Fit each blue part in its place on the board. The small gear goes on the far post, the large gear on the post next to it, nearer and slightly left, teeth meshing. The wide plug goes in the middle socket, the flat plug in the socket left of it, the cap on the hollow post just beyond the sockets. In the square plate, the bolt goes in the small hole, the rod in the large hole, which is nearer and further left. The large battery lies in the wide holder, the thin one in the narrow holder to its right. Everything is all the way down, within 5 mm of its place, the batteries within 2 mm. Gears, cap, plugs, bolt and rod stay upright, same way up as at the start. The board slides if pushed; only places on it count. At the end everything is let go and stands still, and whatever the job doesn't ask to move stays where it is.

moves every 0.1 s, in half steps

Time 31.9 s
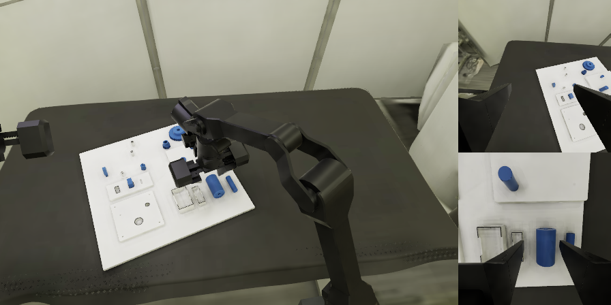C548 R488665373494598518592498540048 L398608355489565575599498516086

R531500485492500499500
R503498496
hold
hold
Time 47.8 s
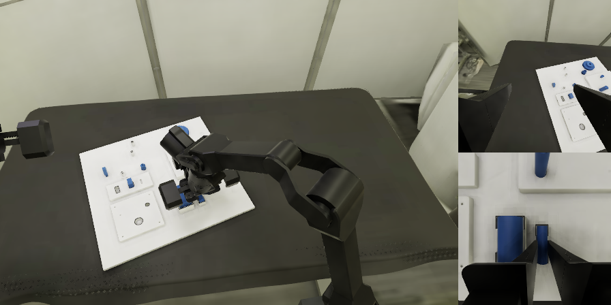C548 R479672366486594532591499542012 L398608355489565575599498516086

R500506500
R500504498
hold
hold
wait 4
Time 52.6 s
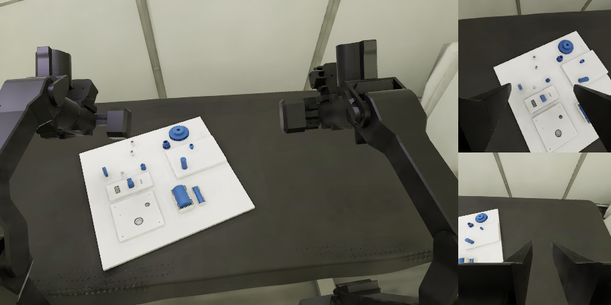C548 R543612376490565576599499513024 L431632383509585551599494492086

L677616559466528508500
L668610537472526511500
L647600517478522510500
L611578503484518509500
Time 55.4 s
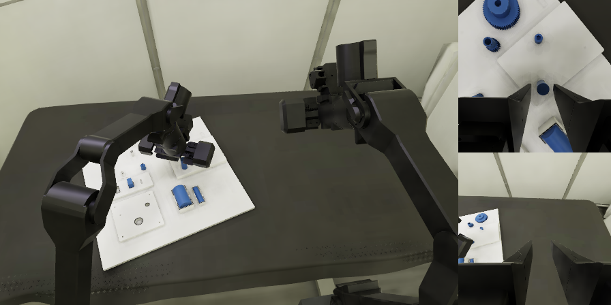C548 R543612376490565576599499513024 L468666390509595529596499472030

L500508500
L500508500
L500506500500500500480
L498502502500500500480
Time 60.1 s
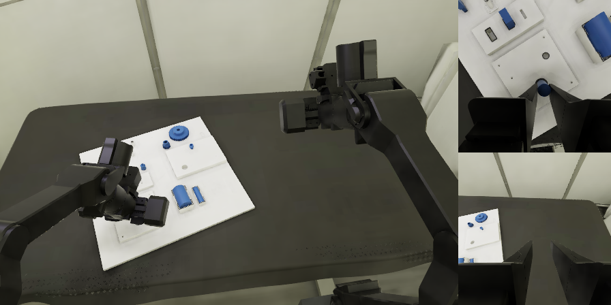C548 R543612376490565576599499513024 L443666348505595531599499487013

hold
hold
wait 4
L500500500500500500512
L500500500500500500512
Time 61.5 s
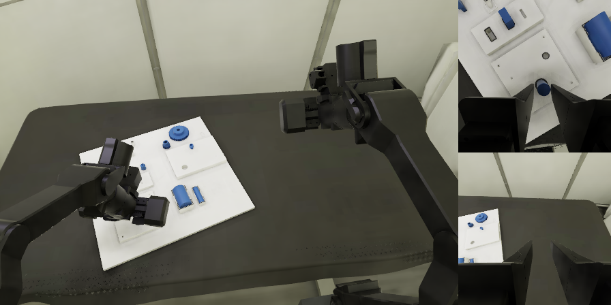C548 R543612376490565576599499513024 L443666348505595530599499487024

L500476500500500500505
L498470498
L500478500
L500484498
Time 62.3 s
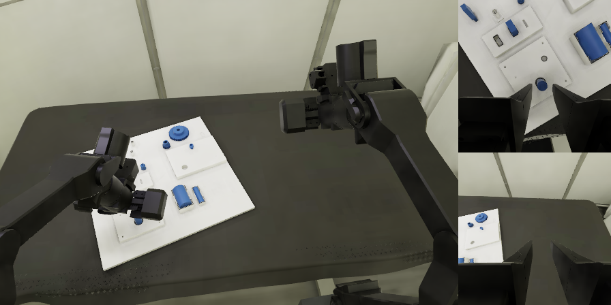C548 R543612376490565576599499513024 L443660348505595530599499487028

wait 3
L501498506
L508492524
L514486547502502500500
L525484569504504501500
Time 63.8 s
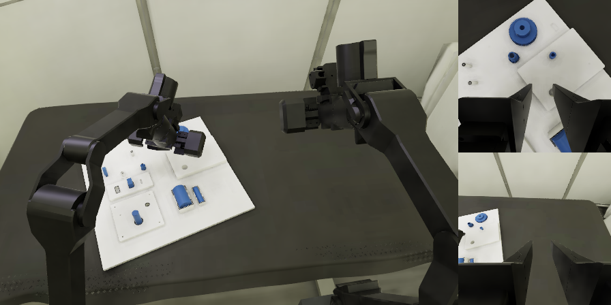C548 R543612376490565576599499513024 L464659397510591539597499476028

L546528573504504499500
L537526557504504501500
L530524540504504501500
L516514523
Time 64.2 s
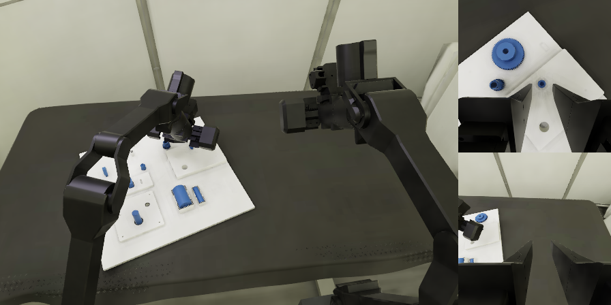C548 R543612376490565576599499513024 L471664407512590541596499473028

L507506509
hold
hold
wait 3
L498510502
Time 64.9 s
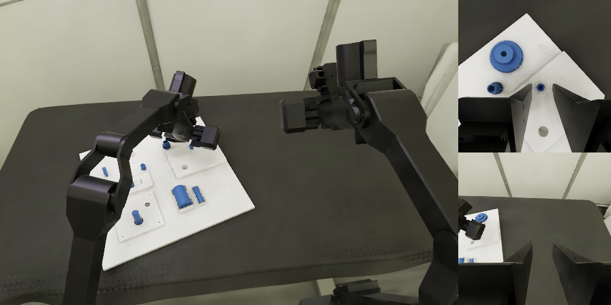C548 R543612376490565576599499513024 L472665407512590542596499473028

L498518502
L499514504
L500514502
L500514500
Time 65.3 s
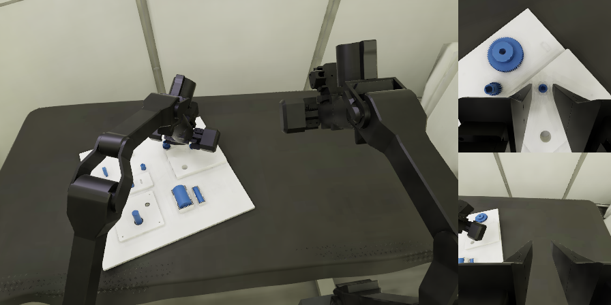C548 R543612376490565576599499513024 L471668408512590542596500474028

L500514500
L502512500
L502508500
L500504502500500500480
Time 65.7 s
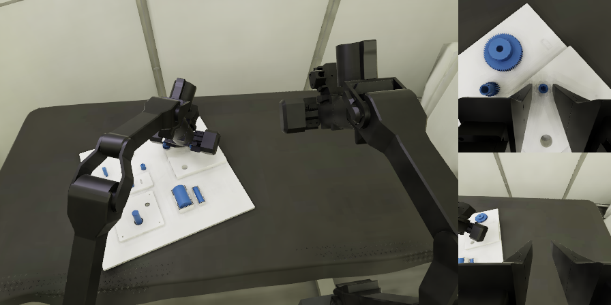C548 R543612376490565576599499513024 L471670408512590542596500473028

L500502502500500500480
L498500500500500500493
hold
hold
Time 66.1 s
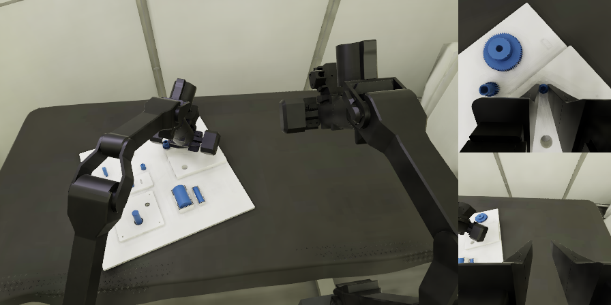C548 R543612376490565576599499513024 L471670408512590542596500473010

hold
L500486500
L500474500
L500468500
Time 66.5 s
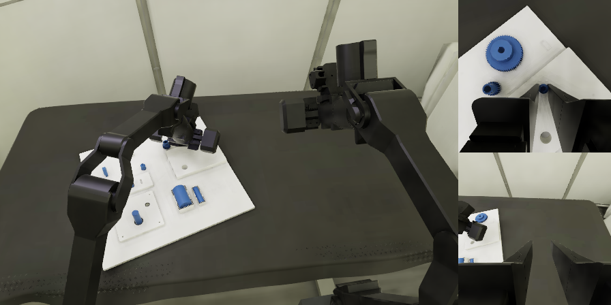C548 R543612376490565576599499513024 L471668408512590541596500473010

L500470500
L500484500
hold
hold
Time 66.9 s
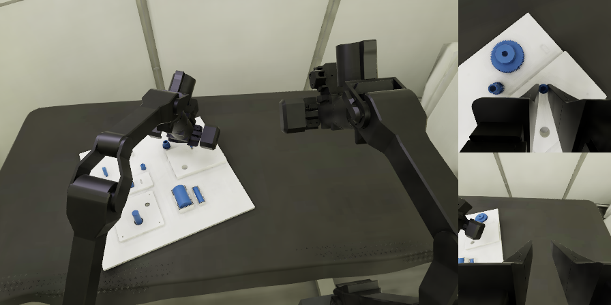C548 R543612376490565576599499513024 L471665408512590541596500473010

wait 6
L498498498
L493496491
L485492481500498498500
L476492472500496500500
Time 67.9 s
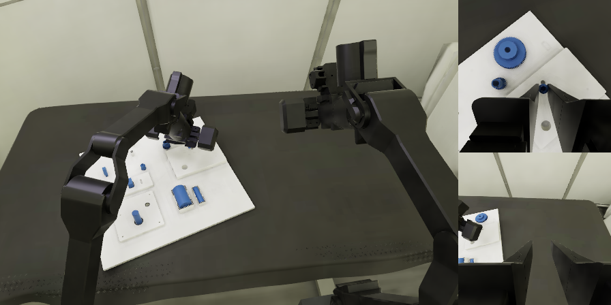C548 R543612376490565576599499513024 L469664405512590542597500474010

L470488462
L466490452498496500500
L459492442498494500500
L457496434500494500500
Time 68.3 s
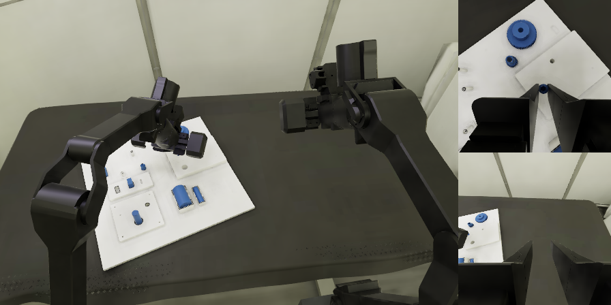C548 R543612376490565576599499513024 L462661395510590542597499477010

L456498426500494500500
L457504422
L461510418500494500500
L461514418500494500500
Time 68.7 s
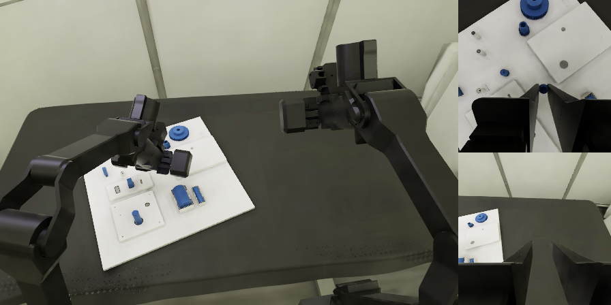C548 R543612376490565576599499513024 L454661379509590542598499481010

L463516421500494500500
L470518426
L475518433500496500500
L479518444
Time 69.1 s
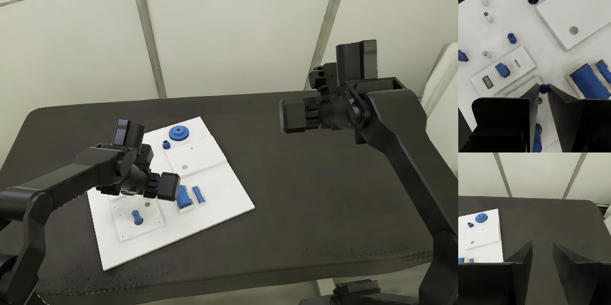C548 R543612376490565576599499513024 L448664365507590543599499484010

L485516457500496500500
L492508476
L498504489
hold
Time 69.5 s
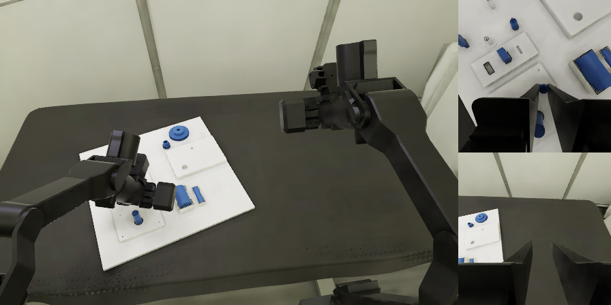C548 R543612376490565576599499513024 L446666360507590543599499485010

hold
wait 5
L500504500
L500506500
L498508500
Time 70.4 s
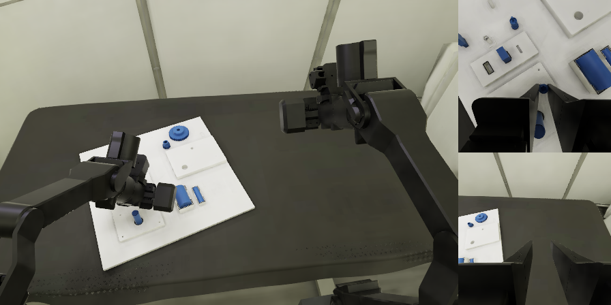C548 R543612376490565576599499513024 L446666360507590543599499485010

L498508498
L500508500
L500510500
L500508500
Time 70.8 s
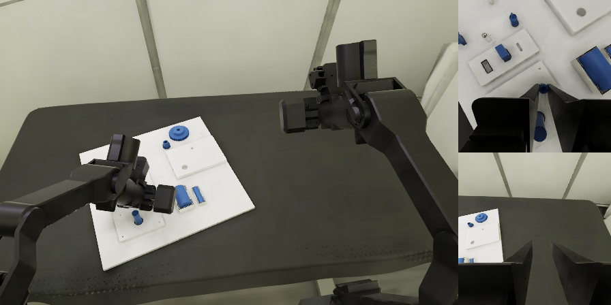C548 R543612376490565576599499513024 L446668360507590543599499485010

L500506500
L502508500
L500508500
L500508500
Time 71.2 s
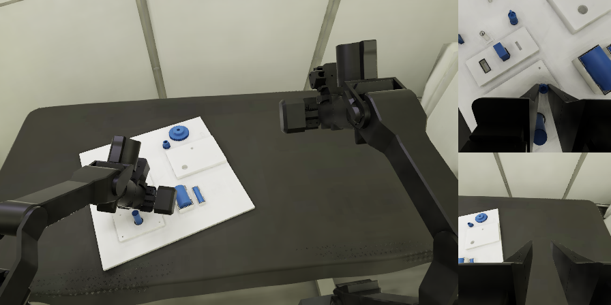C548 R543612376490565576599499513024 L446669360507590543599499485010

L500506500
L502506500
hold
hold
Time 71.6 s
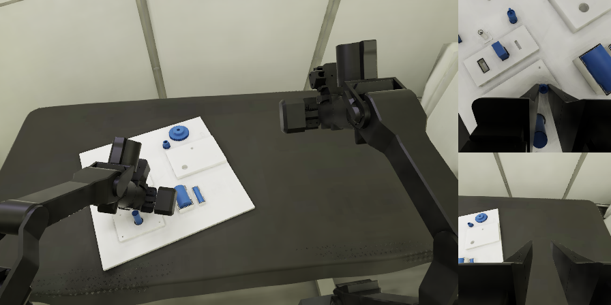C548 R543612376490565576599499513024 L446670360507590543599499485010

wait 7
L500502500498500500512
L500500500498500500512
L500498500500500500508
hold
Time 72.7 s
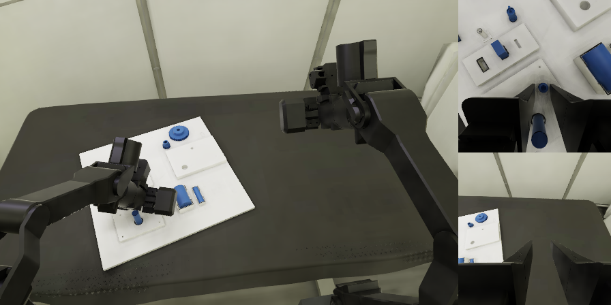C548 R543612376490565576599499513024 L446670360507590542599500485020

hold
hold
hold
L500488500500500500505
L500476500500500500505
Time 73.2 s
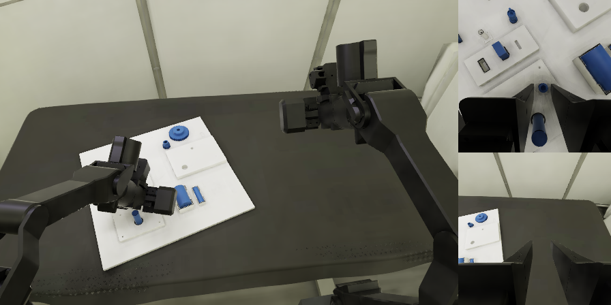C548 R543612376490565576599499513024 L446670360507590542599500485023

L498480500
L500484498
L500484500
L500488500
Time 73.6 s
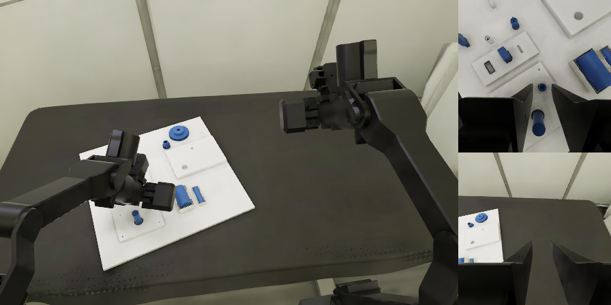C548 R543612376490565576599499513024 L446665360507590542599500485025

L498496500
hold
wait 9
L495498507498496500500
L477492529496486499500
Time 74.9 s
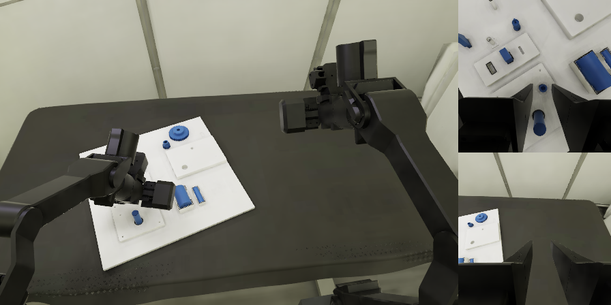C548 R543612376490565576599499513024 L446665360507590542599499486025

L456490553494474499500
L435490572492460499500
L417492579489452496500
L403496579489450496500
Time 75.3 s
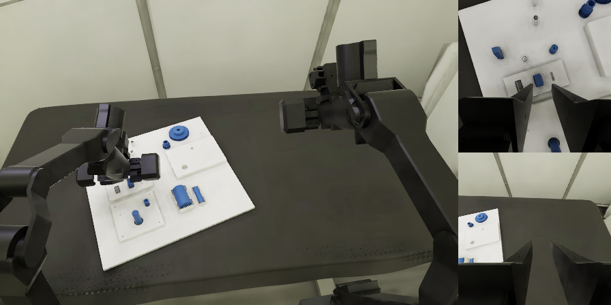C548 R543612376490565576599499513024 L431663375497593537599498515025

L401504570488452498500
L407508557490456498500
L422510539492466499500
L452508522496478499500
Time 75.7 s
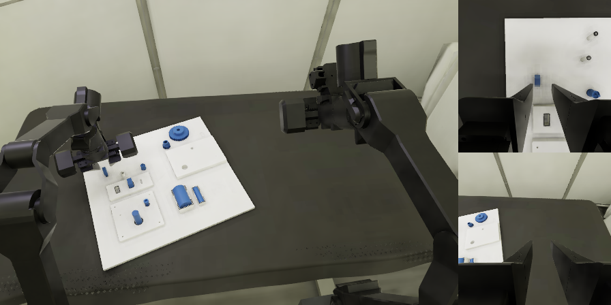C548 R543612376490565576599499513024 L414665386488595528591499542025

L480504509498492500500
hold
hold
hold
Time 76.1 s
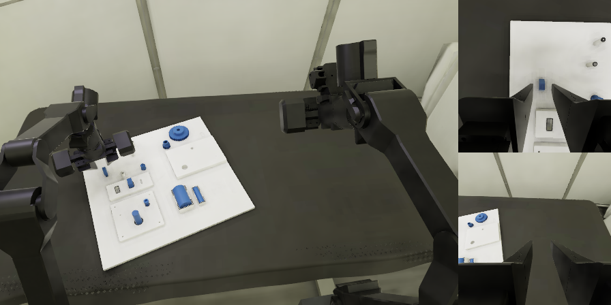C548 R543612376490565576599499513024 L413666386488595528590499544025

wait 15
L500508500
L500514500500504500500
L498512500
L500512502
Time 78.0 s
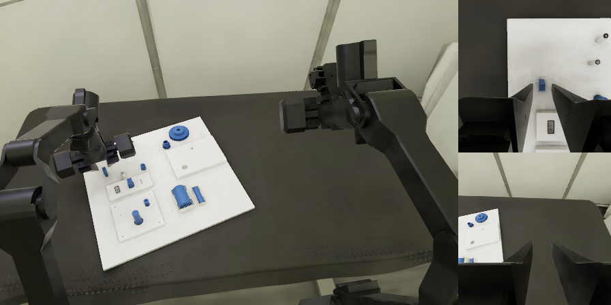C548 R543612376490565576599499513024 L413667386488595528591499542025

L500514500
L500514500
L500512500
L500510500
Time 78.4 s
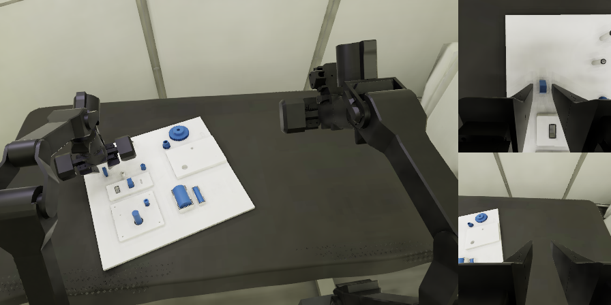C548 R543612376490565576599499513024 L413670386488595528591499542025

L500508500
L500506500
L502506500
L498506500500500500481
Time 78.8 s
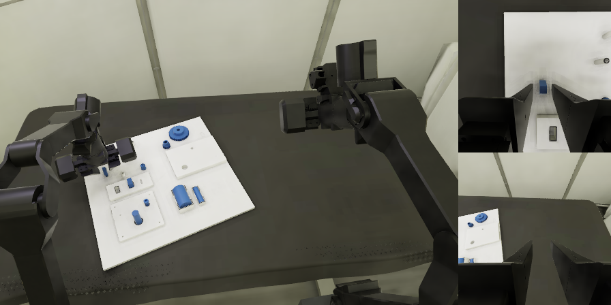C548 R543612376490565576599499513024 L413671386488595528591499542019

L500504500500500500481
L500502500500500500494
hold
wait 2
L500488500
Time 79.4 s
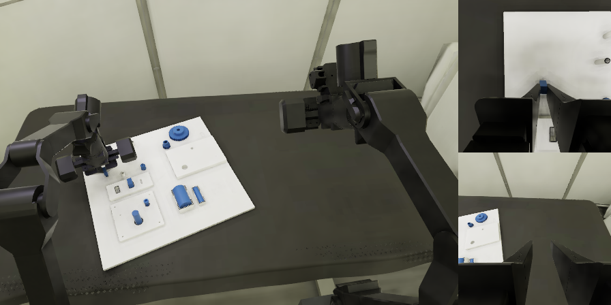C548 R543612376490565576599499513024 L413671386488595528591499542007

L500476500
L500480500
L500490502
hold
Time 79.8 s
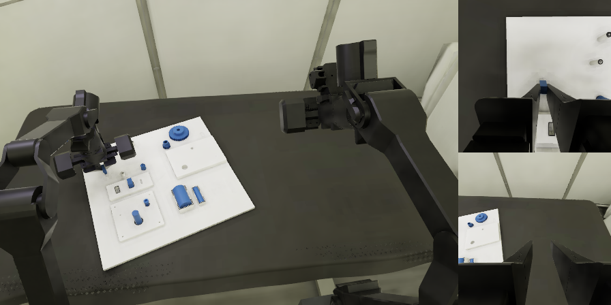C548 R543612376490565576599499513024 L413668386488595528591499542007

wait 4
L508498491
L525496472
L545494449
L552496434
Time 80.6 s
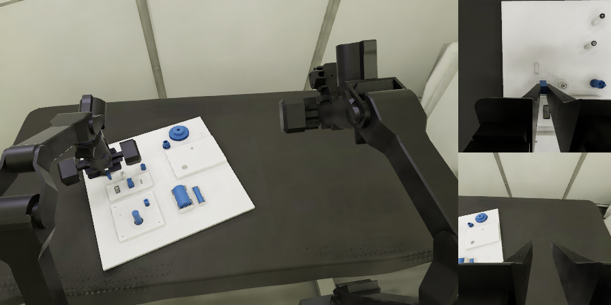C548 R543612376490565576599499513024 L419668379489595528591499541007

L547498437
L532498457
L514498480
L503498496
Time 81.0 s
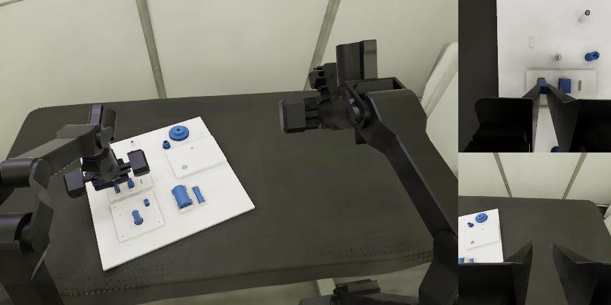C548 R543612376490565576599499513024 L424667372488595528591499541007

hold
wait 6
L502506500496498501500
L502510500491496503500
L500512502489498502500
